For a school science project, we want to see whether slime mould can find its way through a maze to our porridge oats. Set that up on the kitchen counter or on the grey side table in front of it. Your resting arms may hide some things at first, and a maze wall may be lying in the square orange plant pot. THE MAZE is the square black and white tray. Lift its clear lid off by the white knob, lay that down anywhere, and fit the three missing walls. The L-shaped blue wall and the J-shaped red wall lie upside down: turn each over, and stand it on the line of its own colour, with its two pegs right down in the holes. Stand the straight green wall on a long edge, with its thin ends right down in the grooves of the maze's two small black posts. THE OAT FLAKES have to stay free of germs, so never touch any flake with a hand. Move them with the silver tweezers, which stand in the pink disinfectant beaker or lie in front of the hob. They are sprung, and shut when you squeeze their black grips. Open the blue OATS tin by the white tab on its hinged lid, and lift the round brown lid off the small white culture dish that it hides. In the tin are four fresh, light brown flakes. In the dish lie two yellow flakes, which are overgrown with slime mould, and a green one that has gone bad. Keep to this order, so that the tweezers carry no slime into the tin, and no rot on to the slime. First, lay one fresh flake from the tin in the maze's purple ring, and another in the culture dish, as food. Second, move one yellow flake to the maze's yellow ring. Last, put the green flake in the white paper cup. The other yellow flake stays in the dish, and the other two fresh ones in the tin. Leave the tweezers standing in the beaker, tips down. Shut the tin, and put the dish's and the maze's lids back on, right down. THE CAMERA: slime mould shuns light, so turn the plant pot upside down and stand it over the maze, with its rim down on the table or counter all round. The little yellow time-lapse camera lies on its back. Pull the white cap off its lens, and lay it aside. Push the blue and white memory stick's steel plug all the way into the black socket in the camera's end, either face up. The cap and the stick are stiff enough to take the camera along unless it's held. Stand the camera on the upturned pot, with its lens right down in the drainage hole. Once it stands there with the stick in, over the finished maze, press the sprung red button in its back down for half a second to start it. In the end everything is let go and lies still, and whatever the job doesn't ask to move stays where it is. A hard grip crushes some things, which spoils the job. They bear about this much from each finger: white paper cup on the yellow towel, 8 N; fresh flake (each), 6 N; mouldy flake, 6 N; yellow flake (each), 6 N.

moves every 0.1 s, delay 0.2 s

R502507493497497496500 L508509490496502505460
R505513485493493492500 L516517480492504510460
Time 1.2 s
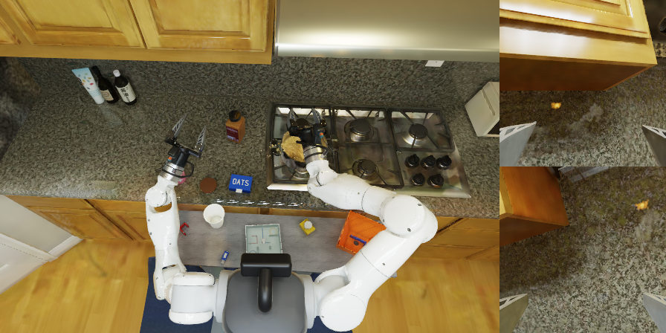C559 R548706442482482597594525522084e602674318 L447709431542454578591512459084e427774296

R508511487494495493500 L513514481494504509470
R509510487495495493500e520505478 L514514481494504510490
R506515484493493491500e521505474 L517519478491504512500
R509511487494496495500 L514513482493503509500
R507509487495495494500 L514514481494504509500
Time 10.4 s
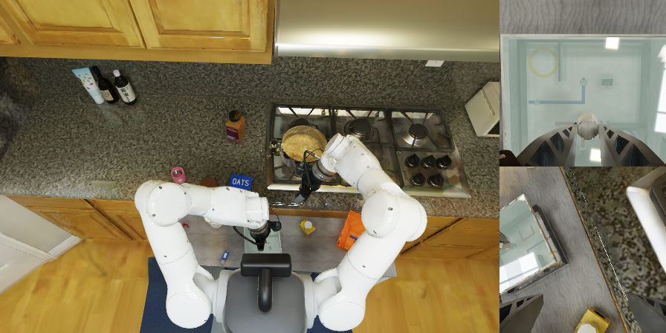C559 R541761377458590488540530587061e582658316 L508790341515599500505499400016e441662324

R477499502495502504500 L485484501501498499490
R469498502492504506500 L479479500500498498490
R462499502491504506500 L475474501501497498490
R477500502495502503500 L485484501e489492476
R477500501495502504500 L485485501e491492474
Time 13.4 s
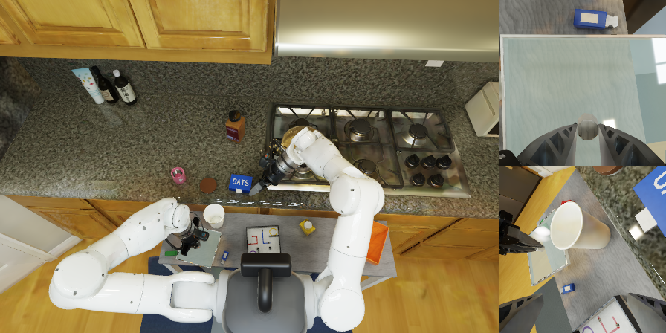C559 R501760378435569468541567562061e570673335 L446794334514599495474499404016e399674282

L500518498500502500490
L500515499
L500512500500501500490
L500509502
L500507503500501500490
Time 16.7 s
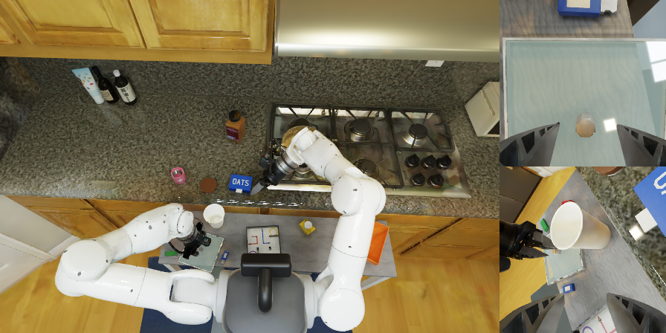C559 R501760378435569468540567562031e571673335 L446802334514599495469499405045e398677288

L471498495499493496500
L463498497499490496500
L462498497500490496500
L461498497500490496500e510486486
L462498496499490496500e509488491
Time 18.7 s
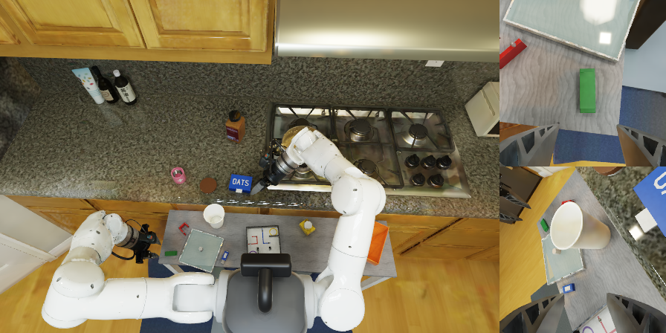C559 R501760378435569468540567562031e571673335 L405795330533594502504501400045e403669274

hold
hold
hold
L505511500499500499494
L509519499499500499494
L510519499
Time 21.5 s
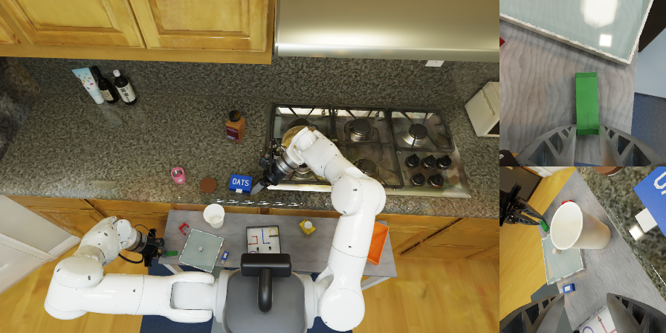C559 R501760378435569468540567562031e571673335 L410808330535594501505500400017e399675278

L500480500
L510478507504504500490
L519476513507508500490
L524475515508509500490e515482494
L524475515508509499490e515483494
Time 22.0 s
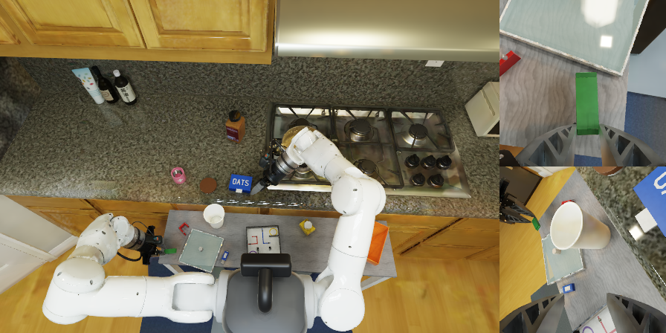C559 R501760378435569468540567562031e571673335 L412799331535594503502502400017e402669275

L525475514508509499490
L524475515508509499490
L525476516509509500490
L526477517509509500490
L527478516508509499490
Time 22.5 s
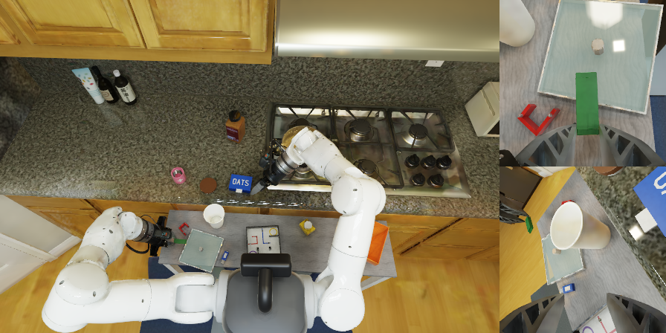C559 R501760378435569468540567562031e571673335 L424786339537592511487517402017e408663271

L527480517508509499490e508493496
L528481518509509500490e507493498
L529482516508509500490
L530483516508509500490
L529484518508509500490
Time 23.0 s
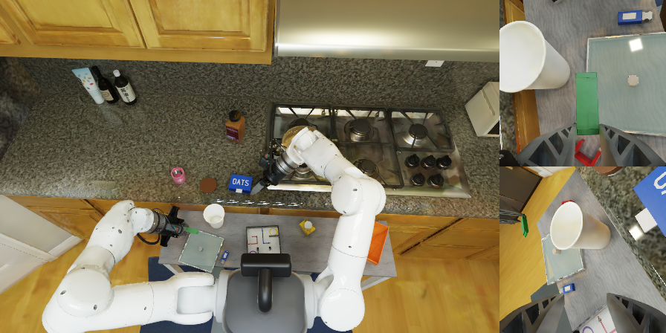C559 R501760378435569468540567562031e571673335 L438777347540590518472531409017e411661268

L530485518508509499490
L530486519508509499490
L531487518508509499490
L531488518508509500490e498500509
L531490518509510500490e498500512
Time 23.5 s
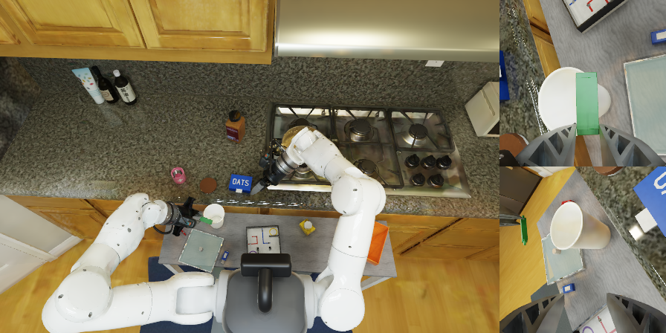C559 R501760378435569468540567562031e571673335 L452769356544586524460543419017e410662269

L532491517509510500490
L531492516508509499490
L531494517508510499490
L532496518509511499490
L528497516508509499490
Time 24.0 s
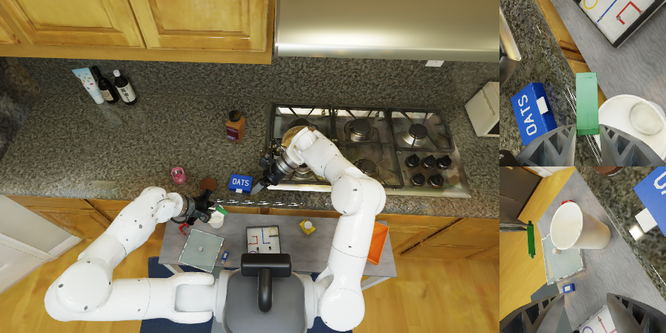C559 R501760378435569468540567562031e571673335 L468764365549582529448555435017e408664275

L527500516508509499490
L526502516508509499490
L524503514507508499490
L514502508504505500490
L511501506503504500490
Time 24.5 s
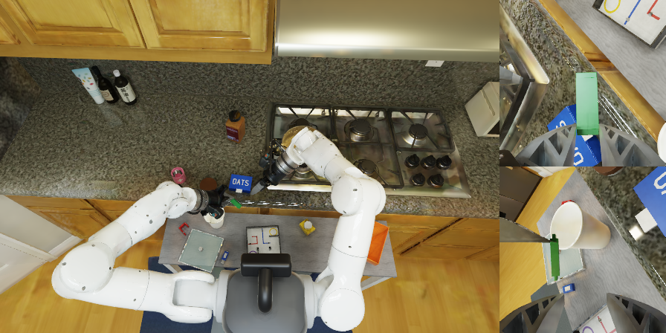C559 R501760378435569468540567562031e571673335 L482764373555577532439564453017e404668285

L512501508504504500490
L512502508504504499490
L509502506503503499490
L507501505502502500490
L506501505502502500490
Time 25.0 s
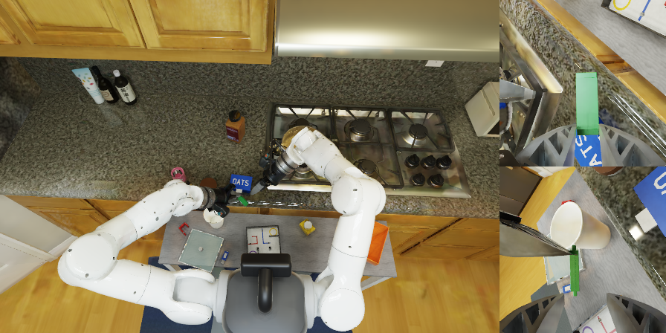C559 R501760378435569468540567562031e571673335 L488766377559574533436567463017e404669292

L506501505503503500490
L505501505503502500490
L506500504502502500490
L503500502
hold
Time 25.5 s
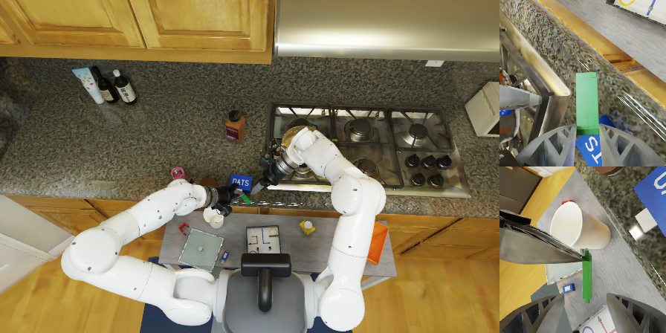C559 R501760378435569468540567562031e571673335 L492766378560572534435569468017e405670295

hold
hold
R497507498
R493513496
R492515493
R495508494
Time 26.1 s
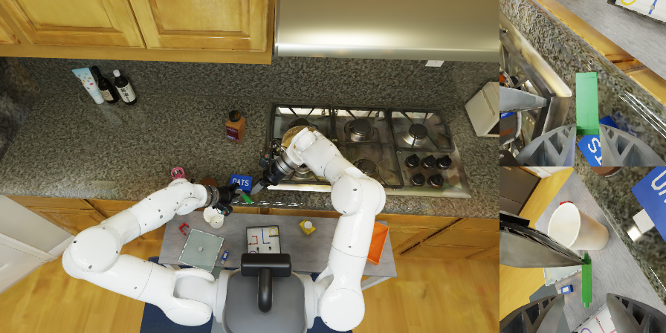C559 R501761378435569469541567562031e571673335 L492766379560572533435569468017e405670296

R495506496
R493506497
R493507495
R495504496
R496503497
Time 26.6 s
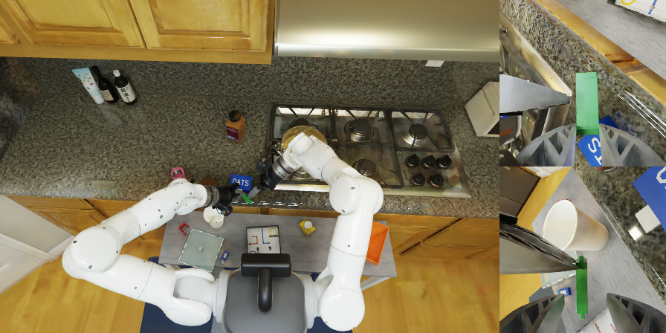C559 R498766377435569469541567562031e570675336 L492766379560572533435569469017e405670296

R495504497
R494506496
R494505495
R496503496
R498501498
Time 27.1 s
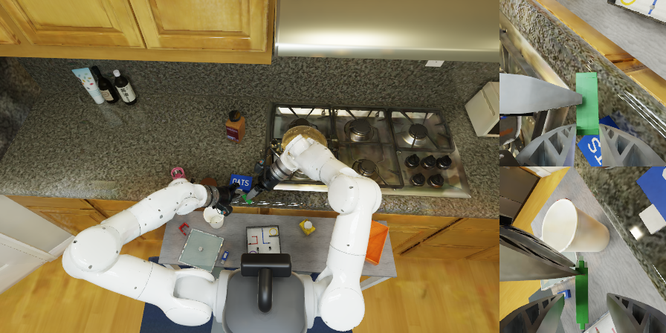C559 R496768376435569469541567562031e570675336 L492766379560572533435569469017e405670296

hold
hold
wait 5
R500500500500500500470
R500500500500500500470
R500500500500500500484
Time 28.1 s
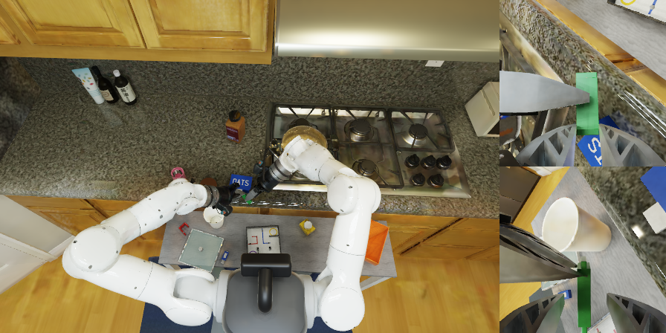C559 R495768375435569468541567562024e569675337 L492766379560572533435569469017e405670296

R500501500501500500493
R500500500501500500493
R501500500500500500493
hold
hold
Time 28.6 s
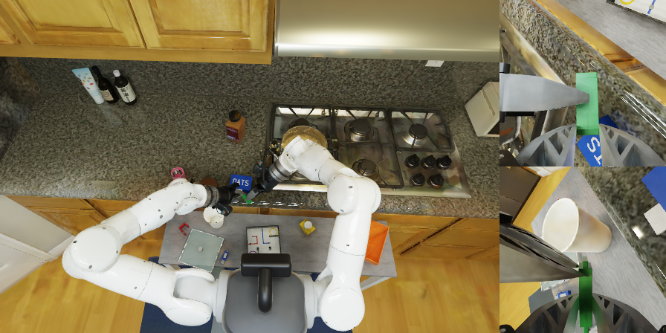C559 R495768375435569468540567562008e569675336 L491766379560573533435569469017e405670296

hold
hold
L500500500500500500524
L500500500500500500524
L500500500500500500519
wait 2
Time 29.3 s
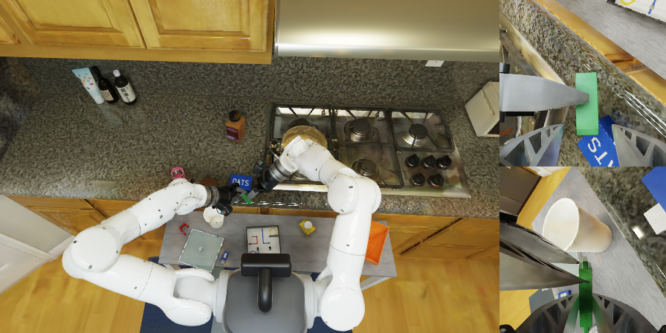C559 R495768375434569468540567562008e569675336 L492766379560572533435569469038e405670295

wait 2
R502498501 L494493497
R505495502 L488486494
R506493504 L485482492
R507492505 L485482492
R508503493505495496493 L483491494497492500500
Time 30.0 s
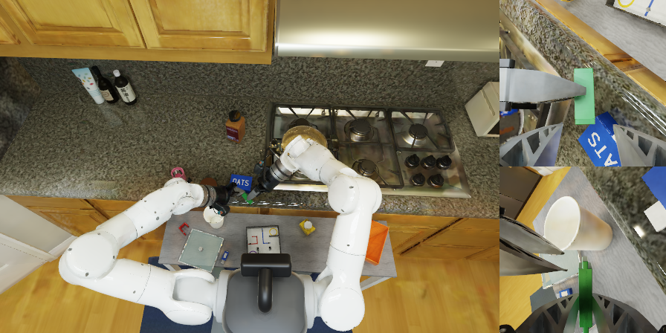C559 R496767375435568468540568562008e570675336 L489762377560573533434569469039e404669291

R510513482509490492493 L480500495493485501500
R508517473510488490493 L478505493491483502500
R508517473511487490493 L478504495492483502500
R509517472511487490493 L479505495492483501500
R508517472510487491493 L479506494491483501500
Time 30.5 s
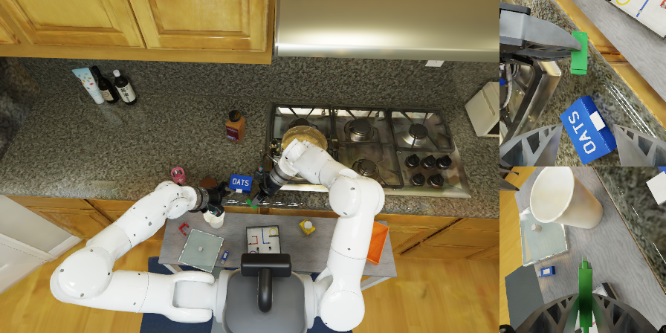C559 R501772369447579470538554575008e568669332 L479760374553576538442564450039e405666281

R508517471510487491493 L477508493491482502500
R508518472510487490493 L477508494491482502500
R508517471510486490493 L477510493491483501500e505496495
R509517471510486491493 L476510494492483501500e504497497
R509517472510487491493 L476512493491483501500
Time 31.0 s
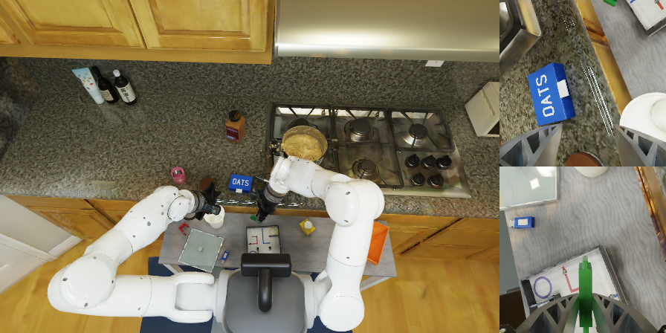C559 R506782355471593477526530592008e562660324 L467764372537584540464552423039e410661277

R509518472510487490493 L475512493491483502500
R505511481506492494493 L484508496495490501500
R504509483505493495493 L486508496496491501500
R505510486507492494493 L484509496494489501500
R505511481506491494493 L484509495494490501500
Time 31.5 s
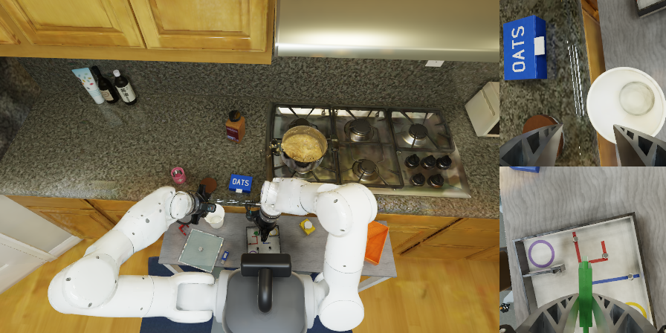C559 R510789345486598487513515598008e555655318 L458768370527589537483543411039e412659276

R503506488503495497493 L490505498497494501500
R502505490503496497493 L491505498497495500500
R502505493504496497493 L491505498497494500500
R503506490503495497493 L490505498497494501500
R503505492502496497493 L492505497498496501500
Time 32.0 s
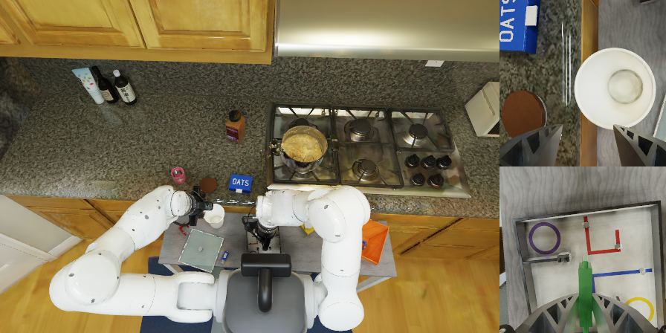C559 R512793340494600495504506600008e550653315 L453771368522591534495536407039e413658278

R502504492502497498493 L493504498498496500500
R502504494503497498493 L493504498498495500500
R502504493503497498493 L493504498497496501500
R501503494502497498493 L494504499498497501500
R500501496 L497502500
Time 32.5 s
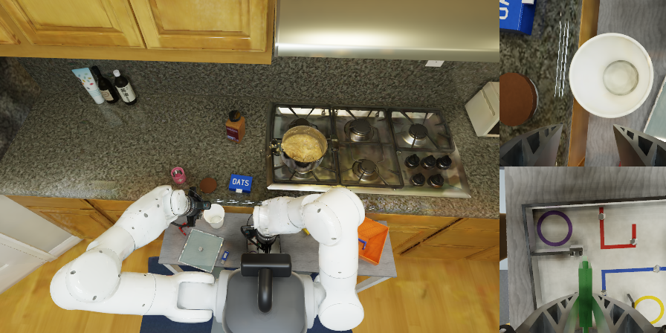C559 R513796336499600500498500600008e547653313 L449773367518593532503532405039e413658279

hold
hold
hold
R501503500500500496493
R502506499500499492493
R499508499500498491493
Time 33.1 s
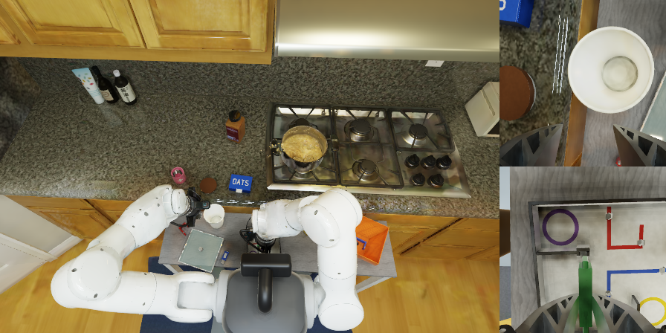C559 R514796335501600500496500600008e545653313 L448773367517593532504532405039e413658279

R499508499501498491493e489512513
R498505500501499494493e500510516
R495504498
R497504500
R499505500
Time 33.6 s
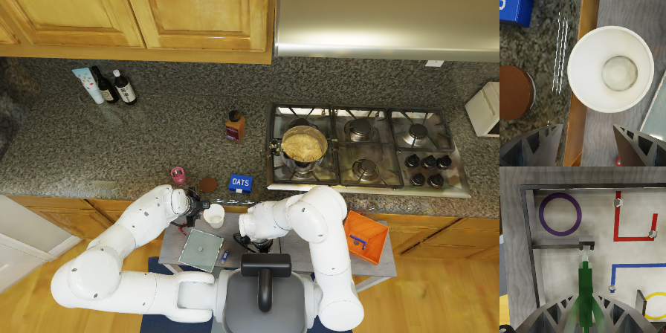C559 R515799335515599501494500600008e540657317 L448773367517593532504532405039e413658279

R499505500e510507514
R498503501e513507515
R494501499
R495501500499500504493
R497501501499500506493
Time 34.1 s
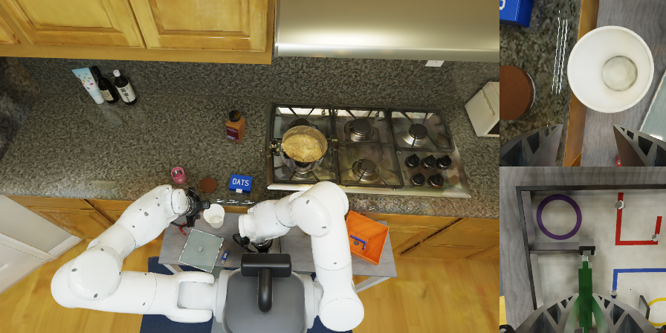C559 R514801335515599501494500600008e542659321 L448773367517593532504532405039e413658279

R501502500499500507493
R502502499499500507493e520501506
R502502499499501506493
R501503499499501506493
R501505499500500504493
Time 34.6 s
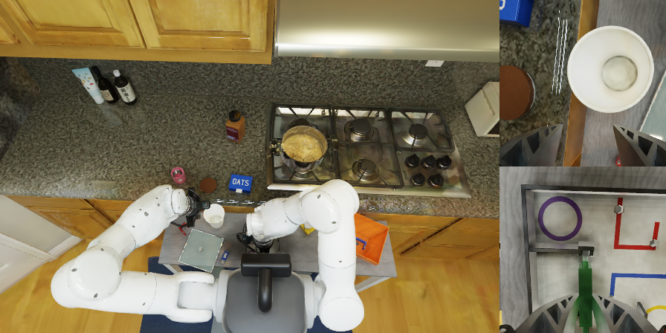C559 R513801335503600500494500600008e549659323 L448773367517593532504532405039e413658279

R502506499
R500500500
R500500500
hold
hold
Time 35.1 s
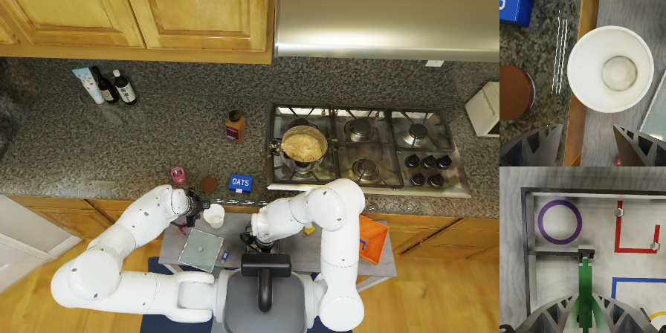C559 R513802335500600500494500600008e553660324 L448773367517593532504532405039e413658279

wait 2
R498495500500502503493
R497489499500504506493
R499491499500503504493
R501497500
hold
